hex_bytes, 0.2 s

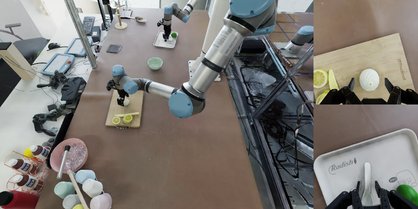R 109 989 1553, 0 100 0, 52 0 85, 45. L -232 971 722, -1 100 0, 31 0 95, 88. Camera 1012, 0 81 58, 100 -1 0

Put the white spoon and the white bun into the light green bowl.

8008008008008008007E6800800800800800800000
